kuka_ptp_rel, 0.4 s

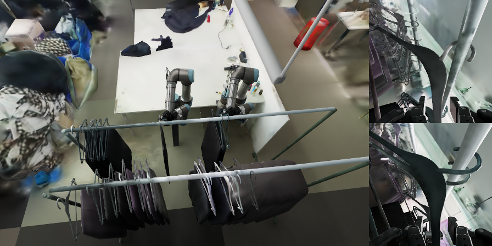R joints -108 -83 110 -224 -140 103, -493 -67 750, -35 92 19, 47 0 88, 42. L joints 260 -86 118 -235 -131 96, -495 432 748, -57 77 30, 47 0 88, 40. Camera -1265 346 2014, 50 -7 -86, -11 -99 2

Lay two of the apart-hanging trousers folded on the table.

R: PTP_REL {A1 0.13, A2 0.06, A3 -0.05, A4 -0.08, A5 -0.22, A6 -0.02}
R: GRIP(0.0)
L: PTP_REL {A1 0.12, A2 0.16, A3 -0.01, A4 -0.41, A5 -0.11, A6 -0.06}
L: GRIP(0.5)
